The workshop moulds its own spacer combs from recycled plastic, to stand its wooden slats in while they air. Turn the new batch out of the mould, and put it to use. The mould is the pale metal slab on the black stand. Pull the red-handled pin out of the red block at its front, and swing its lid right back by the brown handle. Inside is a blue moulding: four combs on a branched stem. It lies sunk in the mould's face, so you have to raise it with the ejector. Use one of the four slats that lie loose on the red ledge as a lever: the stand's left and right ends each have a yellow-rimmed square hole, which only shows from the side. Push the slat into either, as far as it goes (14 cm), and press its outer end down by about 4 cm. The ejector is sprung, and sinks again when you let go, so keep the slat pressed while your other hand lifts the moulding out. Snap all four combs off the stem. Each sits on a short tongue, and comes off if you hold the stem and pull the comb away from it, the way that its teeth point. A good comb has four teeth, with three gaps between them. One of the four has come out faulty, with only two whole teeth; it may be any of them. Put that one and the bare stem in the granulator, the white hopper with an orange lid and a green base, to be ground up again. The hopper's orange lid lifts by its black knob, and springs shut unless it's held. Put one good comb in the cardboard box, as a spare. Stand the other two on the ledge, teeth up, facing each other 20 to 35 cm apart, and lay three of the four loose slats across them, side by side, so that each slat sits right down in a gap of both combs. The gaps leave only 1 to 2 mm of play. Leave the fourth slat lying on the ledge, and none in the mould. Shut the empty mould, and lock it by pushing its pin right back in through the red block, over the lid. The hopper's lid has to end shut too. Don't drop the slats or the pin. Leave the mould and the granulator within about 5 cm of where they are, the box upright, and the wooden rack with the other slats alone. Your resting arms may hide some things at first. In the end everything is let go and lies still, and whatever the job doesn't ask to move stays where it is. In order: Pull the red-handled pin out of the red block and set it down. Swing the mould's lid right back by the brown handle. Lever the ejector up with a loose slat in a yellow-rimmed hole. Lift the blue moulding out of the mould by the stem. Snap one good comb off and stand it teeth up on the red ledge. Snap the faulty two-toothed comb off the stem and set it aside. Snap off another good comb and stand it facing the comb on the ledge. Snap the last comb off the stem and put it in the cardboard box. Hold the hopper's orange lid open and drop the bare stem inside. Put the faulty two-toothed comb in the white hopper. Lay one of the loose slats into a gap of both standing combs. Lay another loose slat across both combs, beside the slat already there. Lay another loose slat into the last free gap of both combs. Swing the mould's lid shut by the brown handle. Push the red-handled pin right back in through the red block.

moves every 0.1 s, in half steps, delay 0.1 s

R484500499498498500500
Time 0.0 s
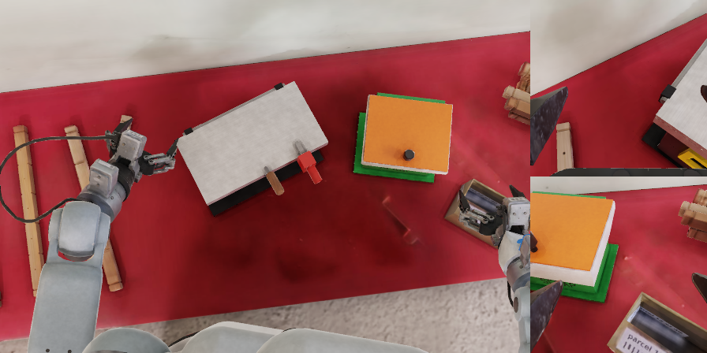C578 R611808309491560580599500511102e609738161 L445803337530557576592502462102e418747190

R465500501498496498500
R425500503496490499487
R393500503494486499487
R369496506491482498480
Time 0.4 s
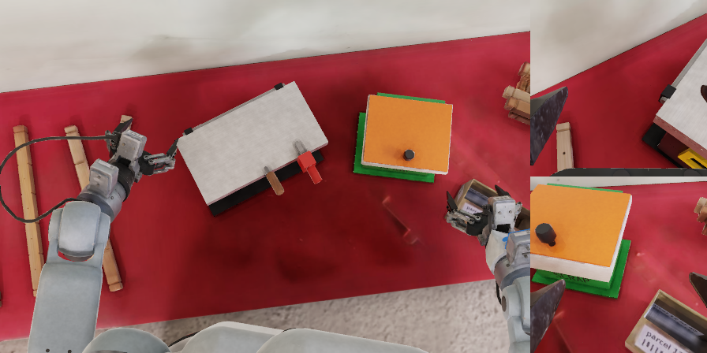C578 R598809308488563577599499516091e608739163 L445803337530557576592502462102e418747190

R358496506491480498487
R355492508492480500481e507520537
R356494506491482498487e507524546
R356494506491480498481
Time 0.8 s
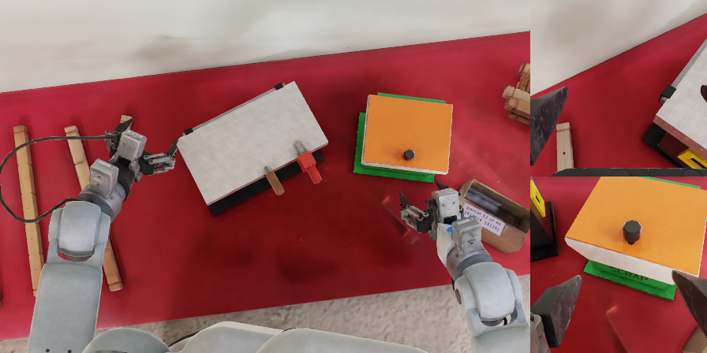C578 R571809308481569569596498528069e609743170 L445803337530557576592502462102e418747190

R354494504492480500487
R361492507494482499482
R362494505493480497488
R388498502493480495486e577482652
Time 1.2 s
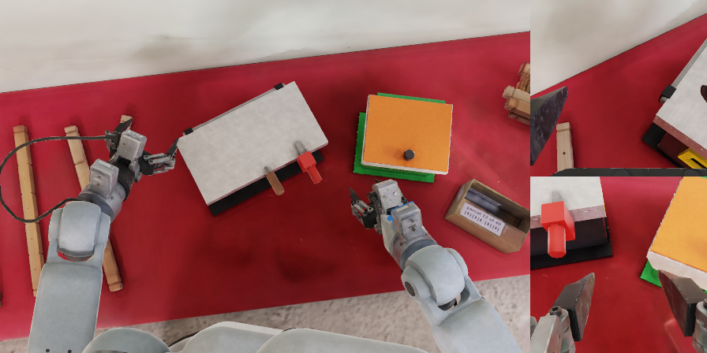C578 R546809309474573563593501537052e613747184 L445803337530557576592502462102e418747190

R409498502495484497491e539488627
R442500503497490496493
R460500502497492496500
R482500502e504496530
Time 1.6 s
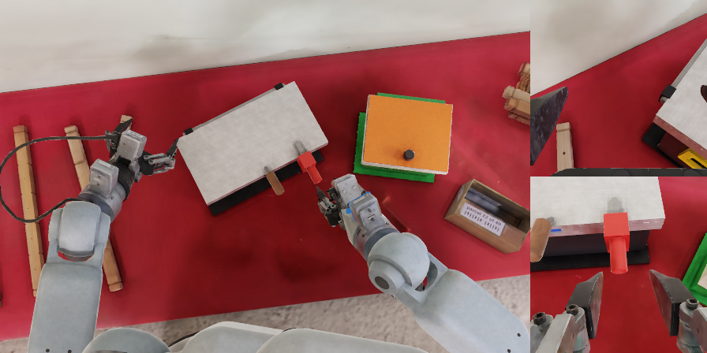C578 R529809309470577557589501546039e621745206 L445803337530557576592502462102e418747190

R495498503
hold
hold
hold
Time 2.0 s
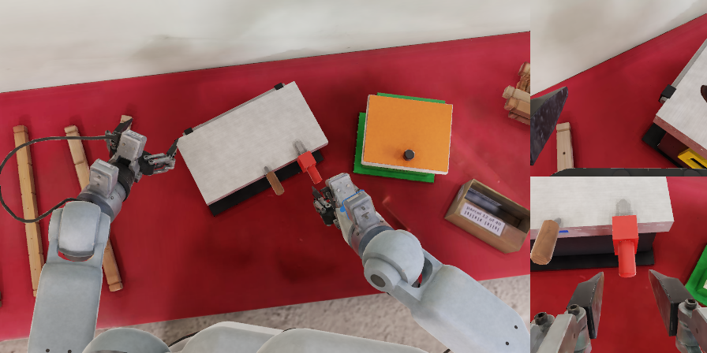C578 R528809309470577557588500547039e622745209 L445803337530557576592502462102e418747190

hold
R498514509
R493524518
R487536527e498500541
R484544534e496498554
R489538529
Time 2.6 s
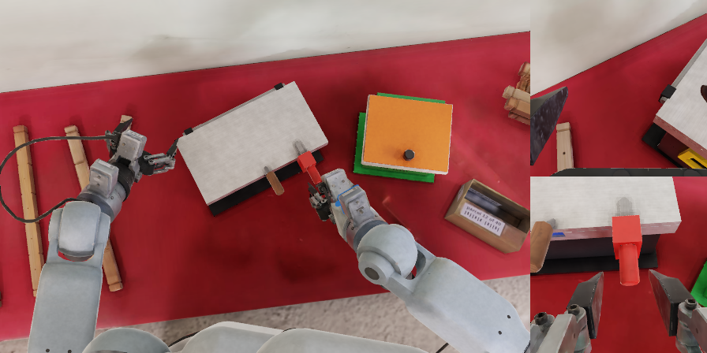C578 R526814313470577557588500547039e621746214 L445803337530557576592502462102e418747190

R491528518
R496514509502500502461e504492522
R499504504502500502461e509490516
R504500501500500498474
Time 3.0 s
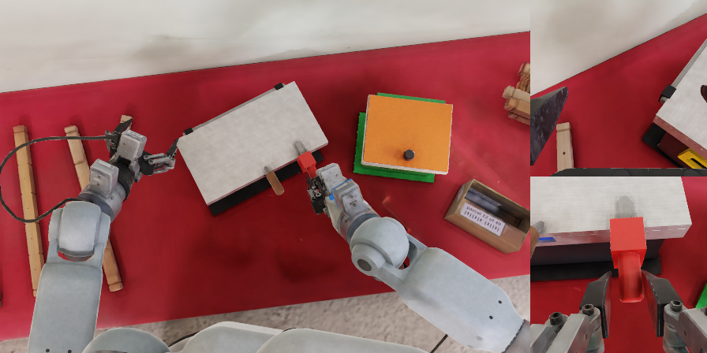C578 R525819316470576557588500547022e620746219 L445803337530557576592502462102e418747190

R500500500500500500483
R500500500500500500483
R500500500500500500483
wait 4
R507500486
R515500473
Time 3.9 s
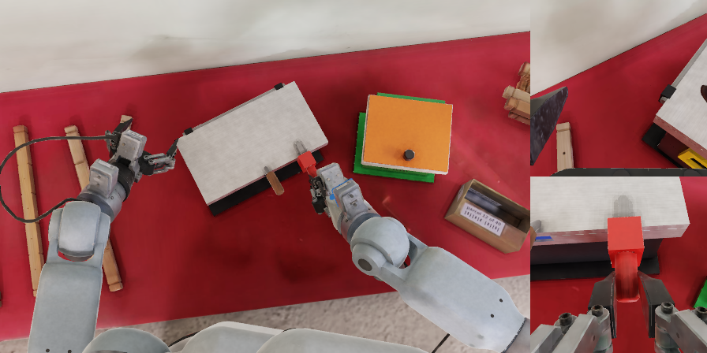C578 R526819315470576557588500547018e622744219 L445803337530557576592502462102e418747190

R525500452
R531500439e547458479
R533502430e551452478
R532502433
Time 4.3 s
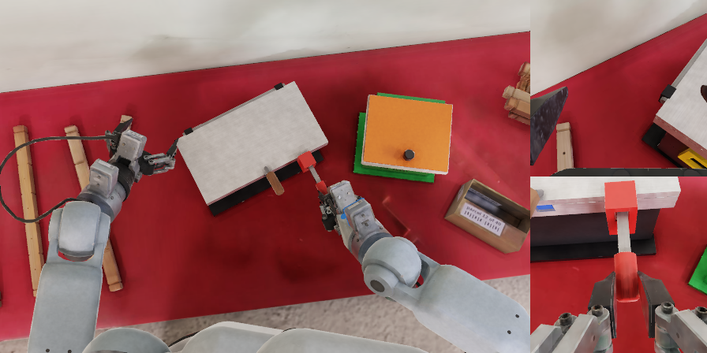C578 R531819306470576557589500546018e627740215 L445803337530557576592502462102e418747190

R523520442
R510538449
R500576457496498499490
R495606462493500497490
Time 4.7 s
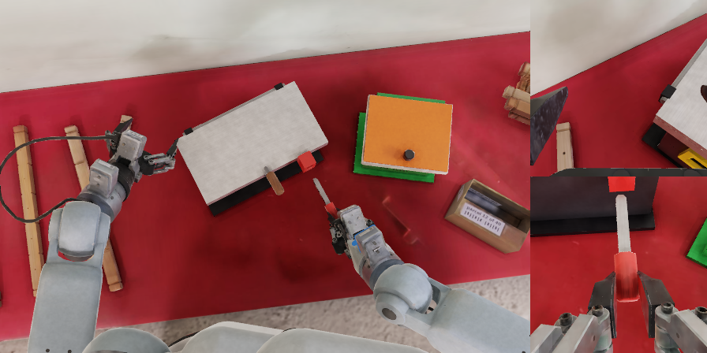C578 R535827295470577557588500547018e630736210 L445803337530557576592502462102e418747190

R493618465493500497490
R493620465493500497490
R499600474
R500578482
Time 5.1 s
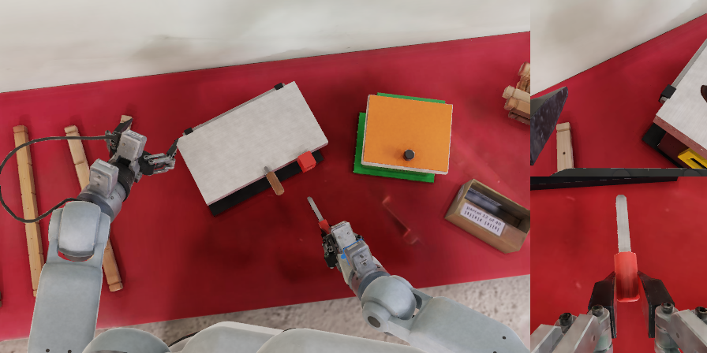C578 R533846290471579555588500547018e625742210 L445803337530557576592502462102e418747190

R502552491
R501536496
R500516498
R498506498e494506491
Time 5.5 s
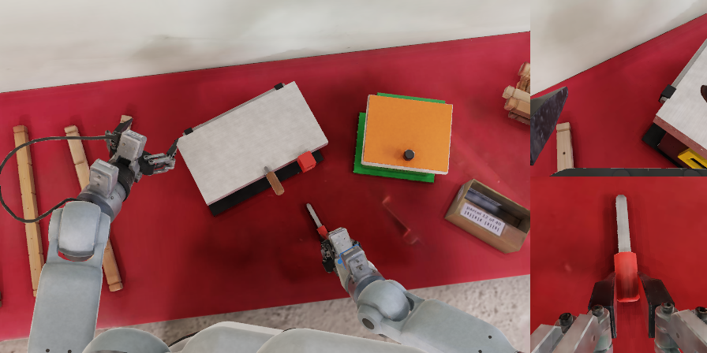C578 R534856289472579554589500546018e621746210 L445803337530557576592502462102e418747190

R496500499e496504491
hold
hold
hold
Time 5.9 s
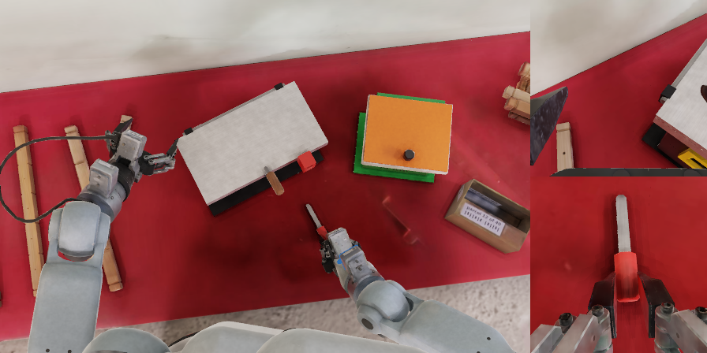C578 R533856288472579554589500547018e620746209 L445803337530557576592502462102e418747190

R500500498498500500515
R500500498498500500515
R500500500500500500512
hold
hold
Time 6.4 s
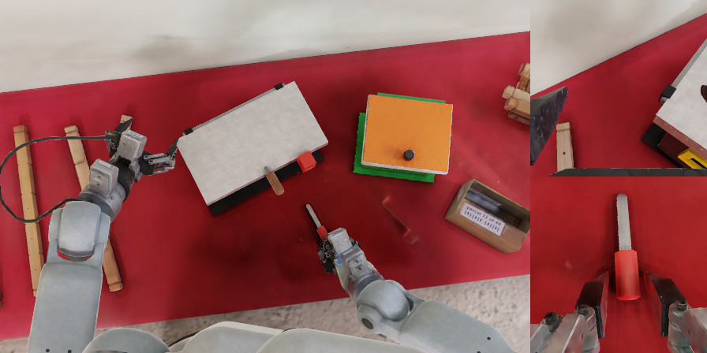C578 R533857288472580553588500547031e620746209 L445803337530557576592502462102e418747190

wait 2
R500484500
R502468498
R500448498506494499500
R496438499509488496500
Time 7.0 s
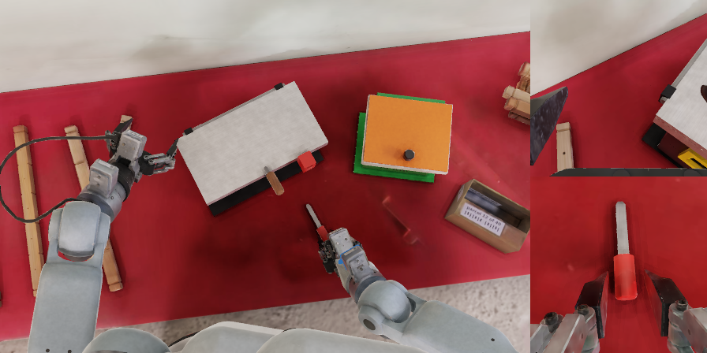C578 R534852288472579554588499547031e622744209 L445803337530557576592502462102e418747190

R485436507524468489500
R475434519540452484500
R475444519545444481505
R473450520549440478505
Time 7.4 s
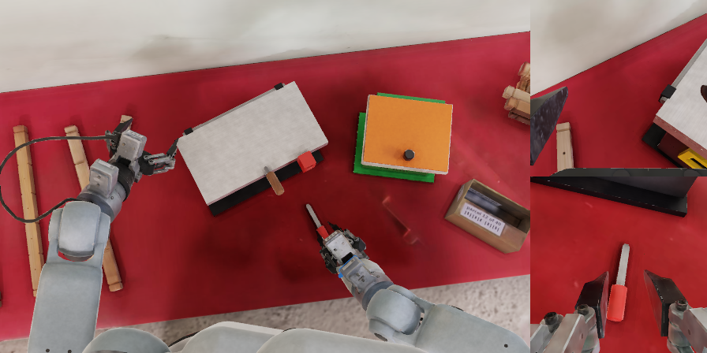C578 R530837291461567563568474569032e629738212 L445803337530557576592502462102e418747190

R476452523550440476505e520476527
R478456523548440476500e518476527
R480456524549442478500
R483454528550442476500
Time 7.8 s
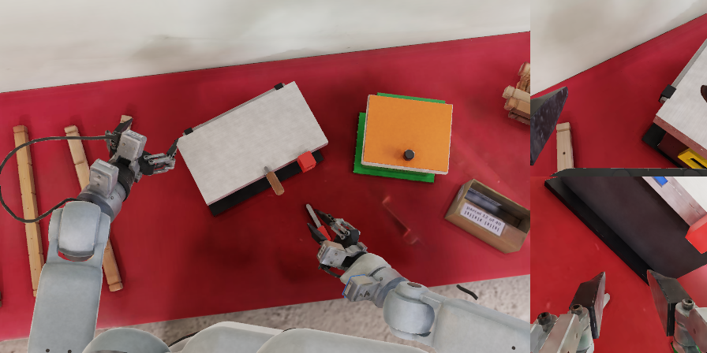C578 R524828295444552564532442575036e632733217 L445803337530557576592502462102e418747190

R481454528550442476505
R481452530550442476505
R483454530548442476505
R484454532549444478500
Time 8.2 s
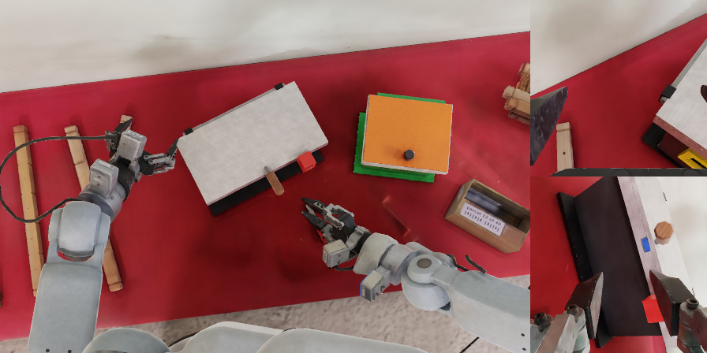C578 R518818299425540552490415552041e635728226 L445803337530557576592502462102e418747190

R485462529541452482500e501482536
R487468525534462485500e498486531
R494476522524476489500
R495482517515484493500
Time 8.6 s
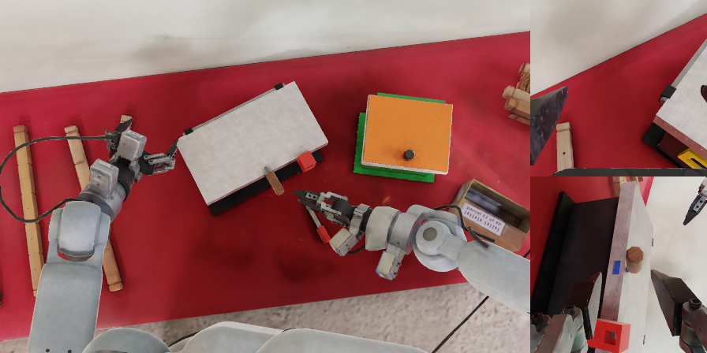C578 R515810303415538537467408519042e635724234 L445803337530557576592502462102e418747190

R497494505505492497500
R498496502
hold
hold
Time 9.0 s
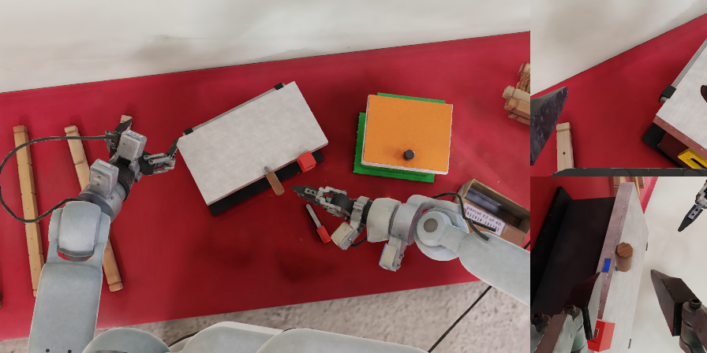C578 R515809305414538534464408513042e635723236 L445803337530557576592502462102e418747190

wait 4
R487508507
R474514511
R452522518500500500493
R443530523500500500493
R447524521498500500491
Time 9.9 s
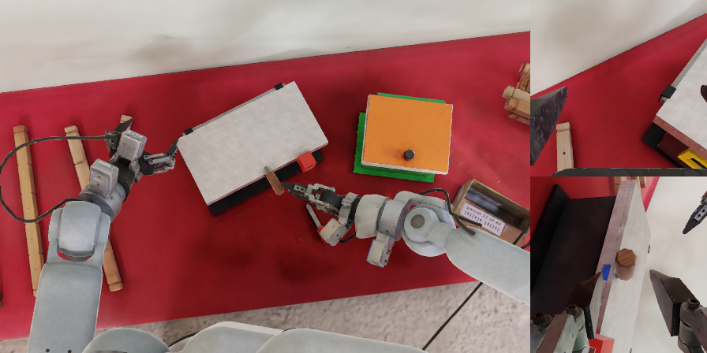C578 R506813308414538534464408512037e630727240 L445803337530557576592502462102e418747190

R461520520496502501495
R477490519482502502493
R485464515468502502495
R481422530451502508493
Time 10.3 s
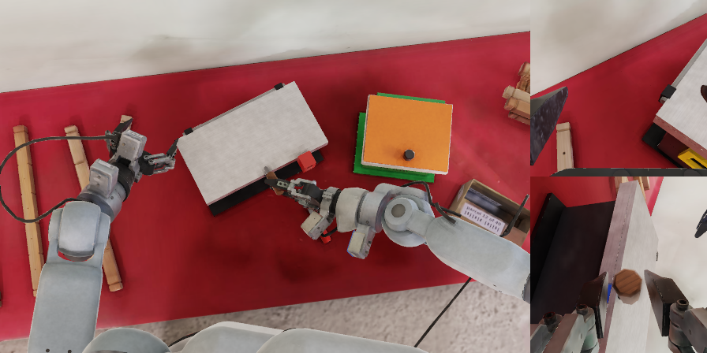C578 R501813310414543528464411526030e625729246 L445803337530557576592502462102e417747190

R475398540435504511495
R462380556436506515500e483480548 Le488494502
R453378570440510518500e468488555 Le488492502
R447388584440516518500 L491510484496498501500
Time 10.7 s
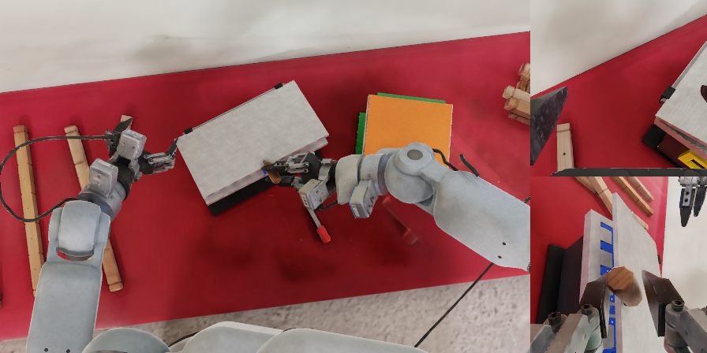C578 R498800313413549509469432566027e624725253 L445803338530557577592502462102e417746190

R451400591442518516500 L481518467492496502500
R452416597444524515500 L457534435482492503486
R453428601445528513500 L440544412474490505486
R453446603447532510500 L428552396471488508477
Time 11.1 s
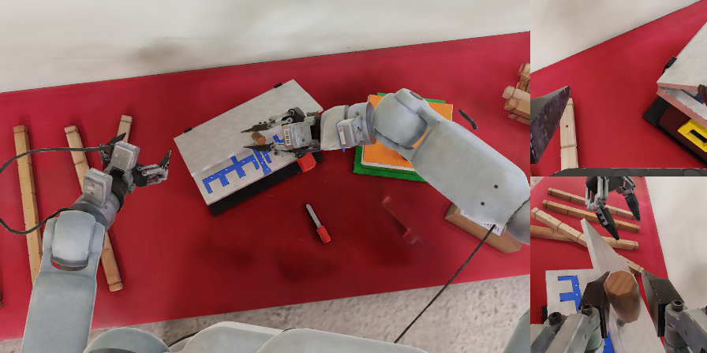C578 R487784327409542500485468593027e614724264 L439808328526564572594501465095e415742185

R454456607449534508500e432518536 L425554390471486508484
R456472607454538505500e432522530 L425556386471486508479e481446453
R456482609456542505500 L423556387469486508485e476444462
R457500604460542502500 L423556387469486508479
